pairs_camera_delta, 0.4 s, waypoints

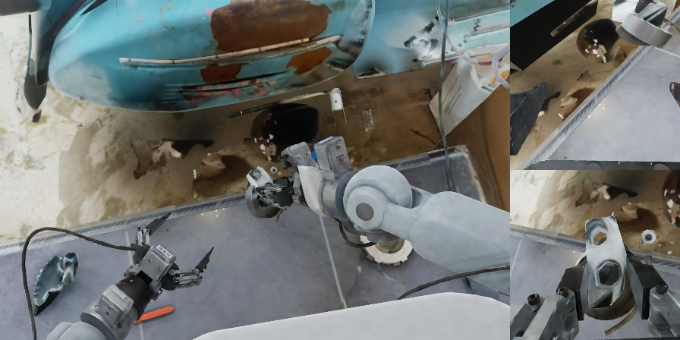R 22 30 1083, -52 -3 85, 80 -36 48, 33. L -115 110 1048, 51 -56 65, 79 60 -10, 98. Camera 1191, 0 -31 -95

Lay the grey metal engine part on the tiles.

R: position x=-46 y=+22 z=-2 rotation rx=+1.9 ry=-3.7 rz=-10.1 grip=-33 | L: position x=+18 y=-3 z=-3 rotation rx=+1.1 ry=+0.7 rz=-0.8 grip=+1
